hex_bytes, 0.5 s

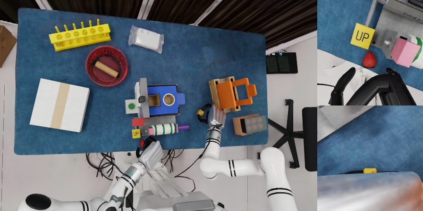R 451 931 30, -43 86 26, 53 0 85, 23, tips -10 98 116, -28 118 145, -26 72 85, -38 80 64, -56 81 57. L 176 888 -114, 1 100 -1, 91 -1 42, 55, tips 27 89 121, 48 139 139, 41 79 83, 54 82 67, 68 86 54. Camera 949, 25 97 6, 97 -25 0

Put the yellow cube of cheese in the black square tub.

99E7966788547E775AFFF80080080080080080080080080080080080080080080080080180180080080075B800800800800800800800800800800800800800800800
